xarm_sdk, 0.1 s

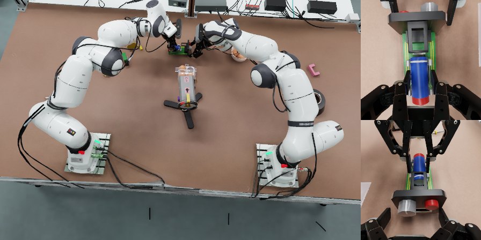R 663 -3 22, 0 70 -71, 100 -2 -1, 88. L 669 91 43, 0 -32 -95, -100 2 0, 38. Camera -302 10 1276, 36 1 -93, 6 -100 1
right.set_servo_cartesian([663.3, -3.5, 21.9, -179.0, -44.4, 88.4])
right.set_gripper_position(849)
left.set_servo_cartesian([669.1, 91.3, 42.5, -179.8, -18.7, -91.2])
left.set_gripper_position(368)

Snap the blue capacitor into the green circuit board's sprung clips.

right.set_servo_cartesian([670.6, 1.7, 16.0, -180.5, -43.9, 89.2])
right.set_gripper_position(850)
